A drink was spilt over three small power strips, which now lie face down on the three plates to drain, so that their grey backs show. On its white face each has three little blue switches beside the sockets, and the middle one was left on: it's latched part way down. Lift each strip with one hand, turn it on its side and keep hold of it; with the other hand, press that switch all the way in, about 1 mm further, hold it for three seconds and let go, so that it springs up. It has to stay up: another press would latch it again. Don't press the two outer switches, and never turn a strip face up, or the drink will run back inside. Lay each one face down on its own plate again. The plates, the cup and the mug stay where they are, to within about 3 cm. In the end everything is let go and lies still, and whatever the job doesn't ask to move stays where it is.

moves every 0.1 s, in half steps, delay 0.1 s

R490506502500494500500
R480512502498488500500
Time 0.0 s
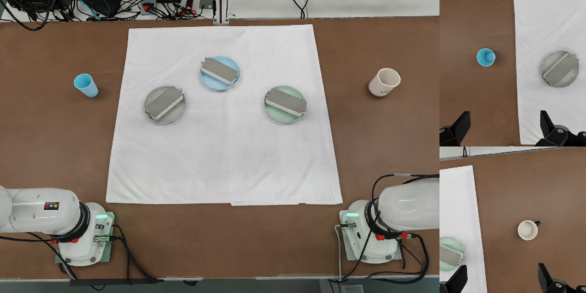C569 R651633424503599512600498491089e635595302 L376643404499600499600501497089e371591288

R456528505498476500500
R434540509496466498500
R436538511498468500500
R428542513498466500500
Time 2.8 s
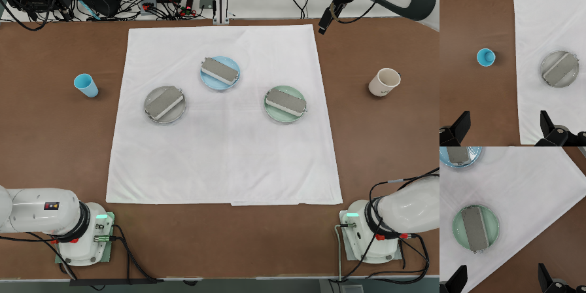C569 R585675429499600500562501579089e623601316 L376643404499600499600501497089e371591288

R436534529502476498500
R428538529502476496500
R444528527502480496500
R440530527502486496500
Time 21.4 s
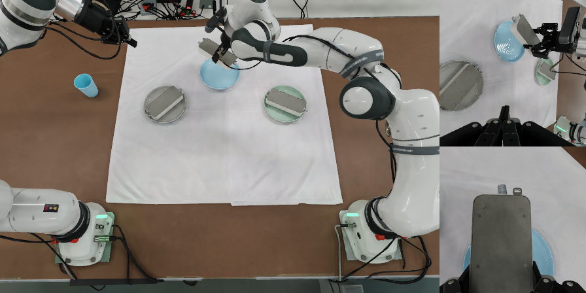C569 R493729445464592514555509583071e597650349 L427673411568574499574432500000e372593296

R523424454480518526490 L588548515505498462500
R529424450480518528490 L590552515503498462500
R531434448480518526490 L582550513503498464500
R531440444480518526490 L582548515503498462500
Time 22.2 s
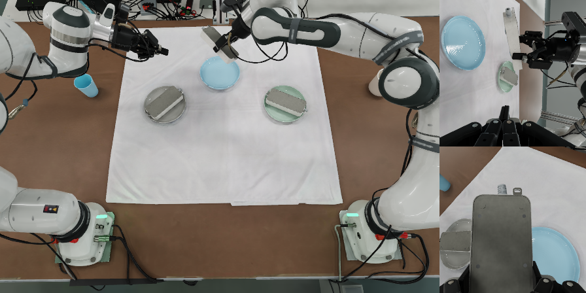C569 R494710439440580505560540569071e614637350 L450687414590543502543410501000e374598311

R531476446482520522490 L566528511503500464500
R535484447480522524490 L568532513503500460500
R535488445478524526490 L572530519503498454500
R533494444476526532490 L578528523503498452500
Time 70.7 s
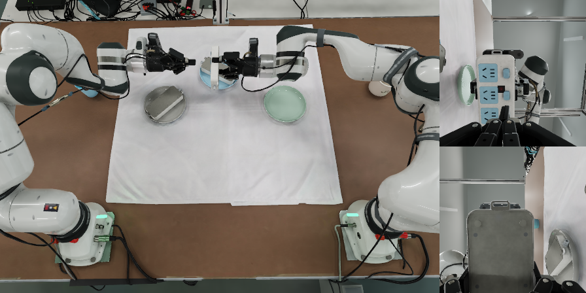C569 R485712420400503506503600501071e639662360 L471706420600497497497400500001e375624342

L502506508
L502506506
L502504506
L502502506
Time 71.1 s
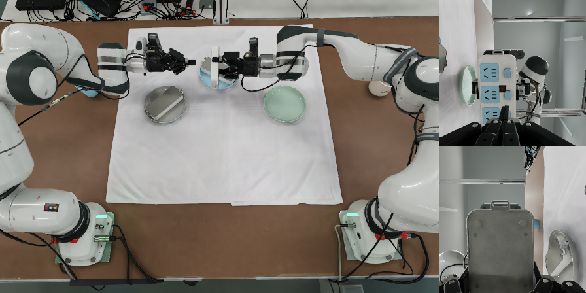C569 R485712420400503506503600501071e639662360 L471707420600497497497400500001e375624342

L502500506
L502498506
L502498504
hold
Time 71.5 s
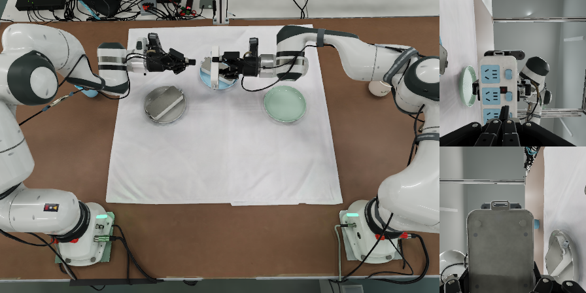C569 R485712420400503506503600501071e639662360 L471707421600497497497400499001e375624342

hold
hold
hold
R508500498502496496490 L496502496502502506540
R516502494504494492490 L492506494504504510540
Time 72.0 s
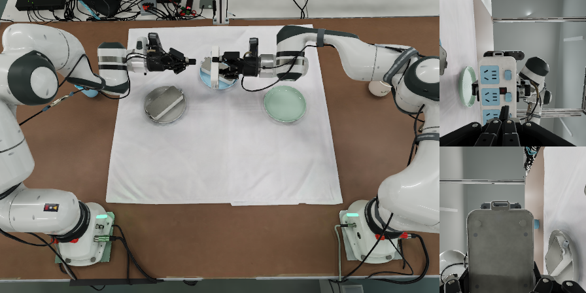C569 R485712420400503506504600501071e639662360 L471707421600497497497400499001e375624343

R540502489510488482490 L478514486510508524540
R564498483516480470490 L466518478513514534540
R590494477519478464490 L456518473517516540540
R610492468521476458490 L450514469517516542540
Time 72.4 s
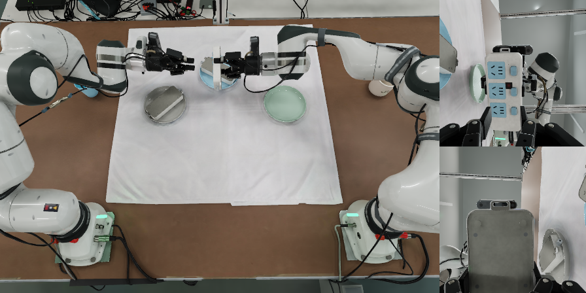C569 R488714421400508502508599506071e640659360 L469710420600506493506400494047e375623342

R615494462519478458490 L454512469513514538535
R621500454519478458490 L455512465511512538522
R623506452519478458490 L455518461511512538510
R619510454517480460490 L453518457511512538500
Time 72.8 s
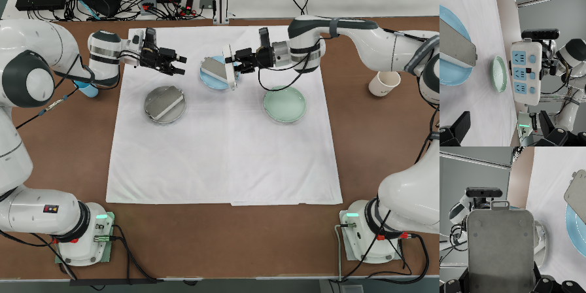C569 R501712419403523493522596517071e644644355 L463713418596525487522404484089e376619338

R621512456517480460490 L451518455511512538500
R623512458519482458490 L449516455511510538500
R619512462517482460490 L449516457511510538500
R621512462519482458490 L447516455511510538500
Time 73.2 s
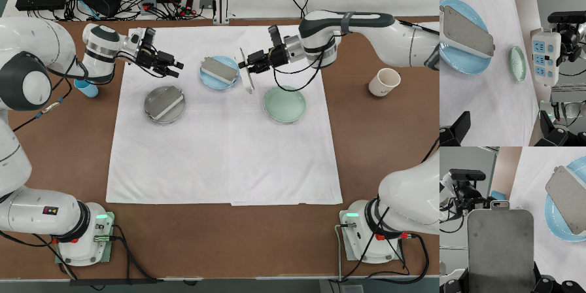C569 R515713415409539486534590528071e646632349 L458717415589541483537411475089e378615334

R623514464519482458490 L445516455511512540500
R612514468519484462490 L449512457509510536500
R614518468519482460490 L449512459511510538500
R616522470521482458490 L447514457513512542500
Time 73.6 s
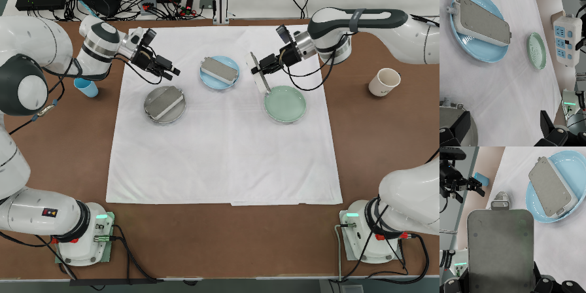C569 R528716412418554482544581540071e647623342 L452721412580557481549420465089e379611330

R600518473517484464490 L455510461511508536500
R600520475519484460490 L455508461513510538500
R604526476521482458490 L451510459515512542500
R586518481519486464490 L455506463511508534500
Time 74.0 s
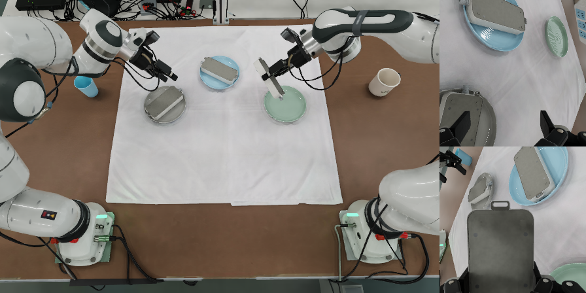C569 R540721409429567480551569551071e645616337 L447724409567572481560433456089e381608326

R586522481519484462490 L457504463513508536500
R586526481523482458490 L453506463515510540500
R588534481525478452490 L449510463517514546500
R588536483527476450490 L451508463519514548500
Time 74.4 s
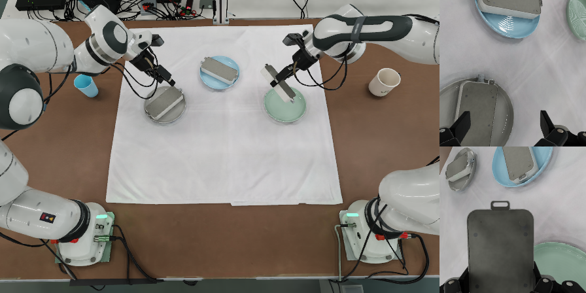C569 R550727406443580480555555562071e642612333 L443727407551585484567449446089e383605321

R580534487529476450490 L455504465519514550500
R574532491531478450490 L457502465521514550500
R566530495533478452490 L458500469521514548500
R560530497533476452490 L460498471521514546500
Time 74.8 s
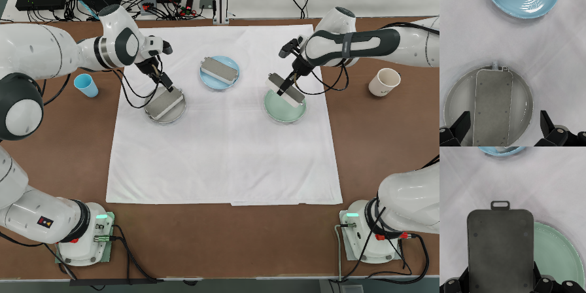C569 R559735404465592483555535576071e636610331 L439729405526596489571474435089e386603316

R550528499533476454490 L462498473517512540500
R544526503531478454490 L464496477515508534500
R536524505527482462490 L468494480512504524500
R530522506522486468490 L470494484508502516500
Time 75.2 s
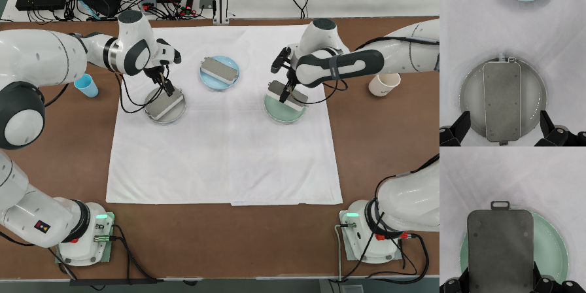C569 R563743403489599493549512586071e630609330 L437730403506600497569494428089e389602313

R526522510516492480490 L470492484504498510500
R526526512512496488490 L470490486502496506500
R524526514508500494490 L472490486502496504500
R522530514506500498490 L472490486
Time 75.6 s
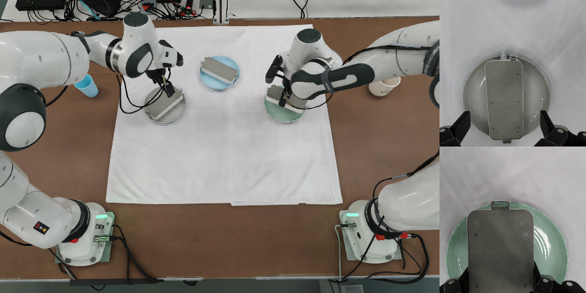C569 R564748402500600499545501589071e625610331 L436730403502600499568498426089e390601312

R518526514 L478490486
R514520512 L488492488
R512516512 L496494492
R510512512
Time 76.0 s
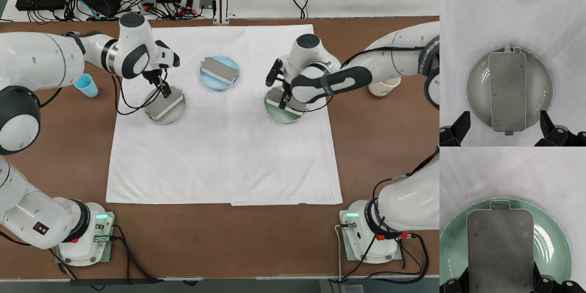C569 R565753402500600499544501590071e625612333 L433729401501600499569499427089e389600310

R510510514 L502502502
R512510514 L502504506
R510504514 L500506506
R508500514 L502504506
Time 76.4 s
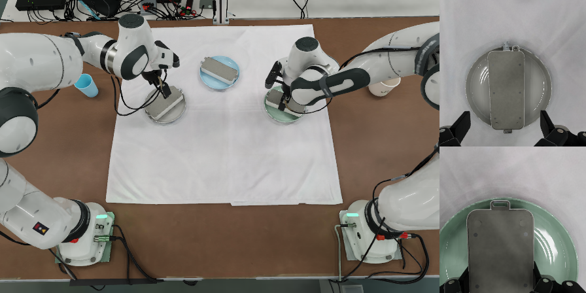C569 R565756402500600499544501590071e624613334 L433729401501600500569499427089e388599309

R506500510 L502506506
R502498510 L502506504
R500498508 L502506504
R500500508 L502504504
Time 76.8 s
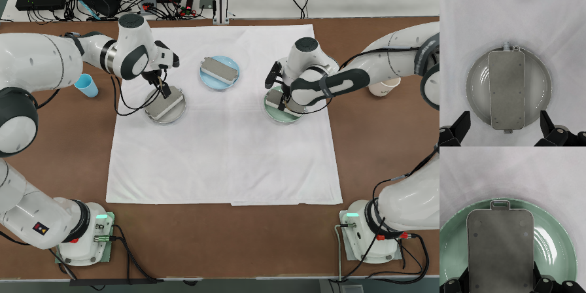C569 R565756402500600500544501590071e624613334 L433729401501600500569499428089e388599309

R502500510 L502504504
R506500510 L502502504
R508500512 L502502506
R508500512 L502500506
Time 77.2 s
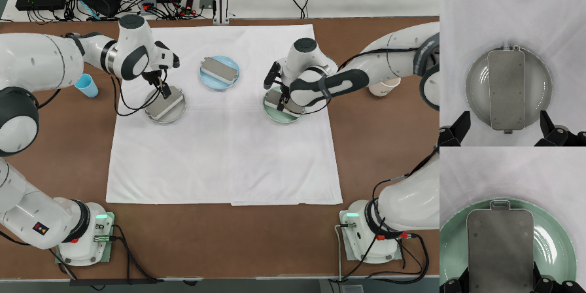C569 R564756401500600500544500590071e624613334 L433729401501600500569499428089e388600310

R508500512 L502498504
R508498512 L502498504
R508498510
R508498508
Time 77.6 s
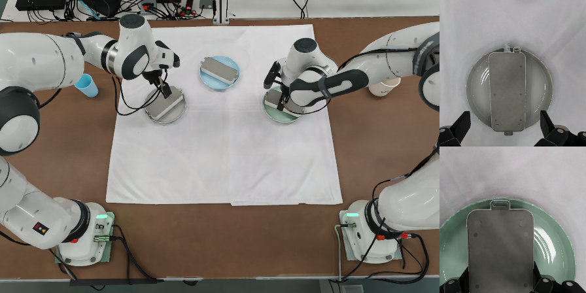C569 R564756402500600500545500589071e623613334 L433729402501600500569500427089e389600310

R506498506
R504498502
hold
hold
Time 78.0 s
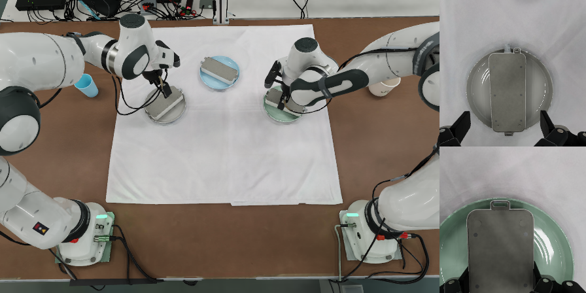C569 R565756403500600501545499589071e623613334 L433729402501600500569499428089e389600310

hold
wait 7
R500496498500500500518 L496516500500498500500
R500496498500500500518 L492532500
R500496498500500500518 L492562500
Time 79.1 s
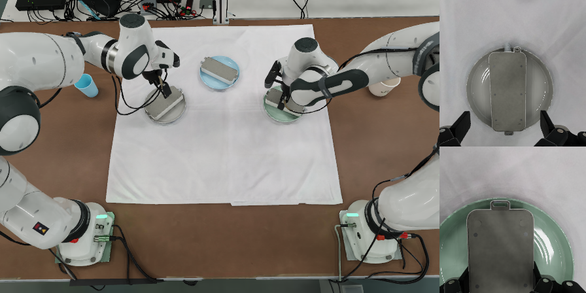C569 R565756403500600501545499589073e623613334 L433730401500600499569499428089e389600311

R502496498500500500512 L496586500
R502496498 L500604500
R502496498 L502582498
R502478498 L502566496
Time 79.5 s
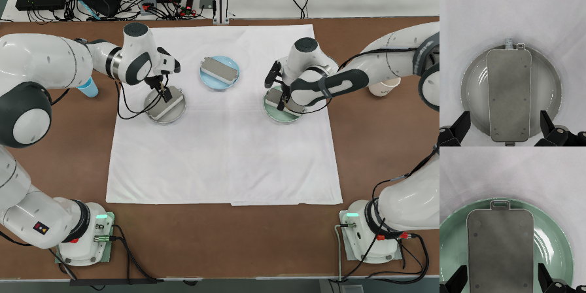C569 R565756403500600501545499589088e623613334 L432740402499600499569499428089e391603315

R502462498 L502546498
R502434498 L502528500
R500416494 L502520500
R500410492 L502514500
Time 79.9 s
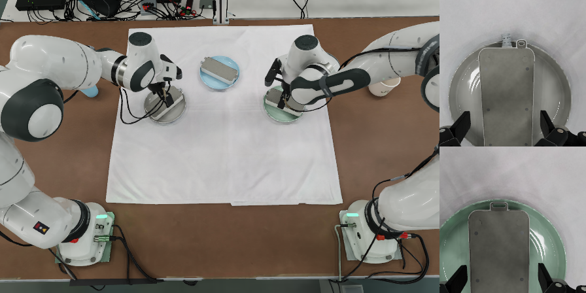C569 R565751404501600503545497589088e623611332 L432748401499600498569499428089e393607319

R500430490 L502510500
R502442488 L502510500
R502456486494500504500 L502512500
R500464486494500506500 L502514500
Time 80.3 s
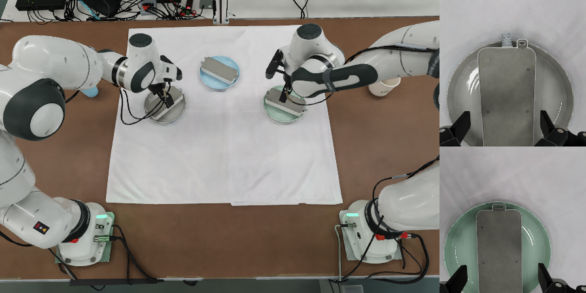C569 R565740405503600504545495589088e624606326 L432749401499600498569500428089e394607320

R500472486494500506500 L504512500
R498480486494498506500 L504516498
R500486486494498506500 L504518500
R498492486494498506500 L502520498
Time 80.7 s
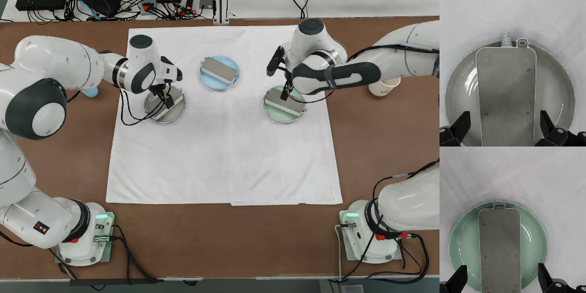C569 R565736405503600504546495589088e624605324 L432751401499600498569500428089e394608321

R498496486494500506500 L500522496
R498496486494500506500 L500524496
R498496486494500506500 L500524494
R498496486494500506500 L500518494
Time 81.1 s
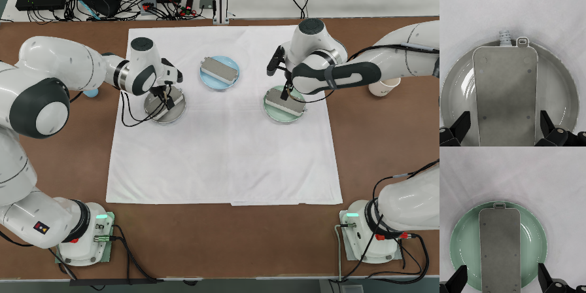C569 R565736405503600504545495589088e624605323 L432753401499600499569500428089e395609322

R500496490494500506500 L500512496
R502498492 L500506496
R502498494
R502500496
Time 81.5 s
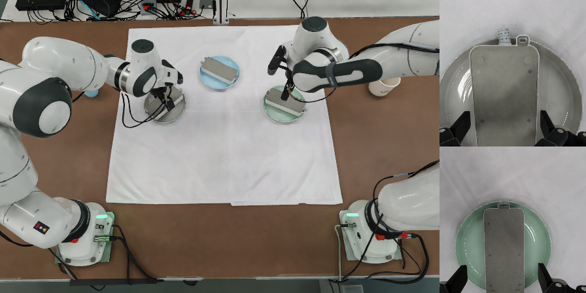C569 R565736403500600501546499589088e625605323 L431755401499600498569500428089e395610323

L500500496
L500502494
L500500492
L500498494
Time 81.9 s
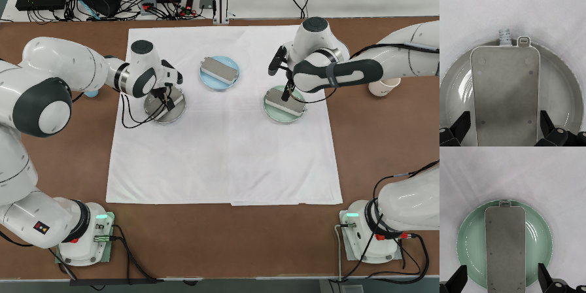C569 R565736403500600501546499589088e625604323 L431755401500600500569500428089e395610323

L500496494
L502494496
L500494498
L500494498
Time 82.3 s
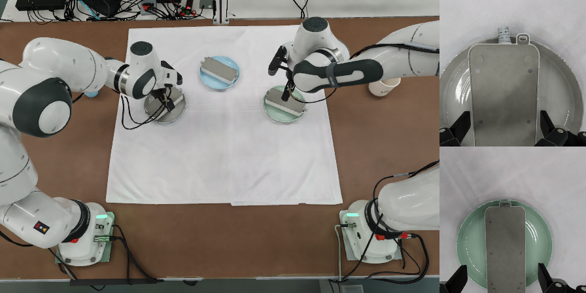C569 R565736403500600501546499589088e625604323 L432756401500600500570500428089e395610323

L500494498
L500494498
L498496498
hold
